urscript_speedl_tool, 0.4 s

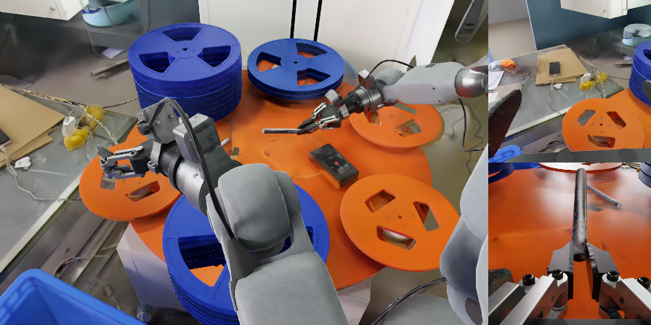R 153 758 861, -89 30 -34, -36 0 93, 14. L -190 420 477, -67 27 69, 72 -1 70, 100. Camera 808, 0 72 70, 100 1 0

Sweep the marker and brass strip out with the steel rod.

speedl(in_tool([-0.001, -0.001, 0.000, 0.00, 0.00, 0.00]), a=5) # right
rq_move(255) # right
speedl(in_tool([0.000, 0.000, 0.000, 0.00, 0.00, 0.00]), a=5) # left
rq_move(0) # left
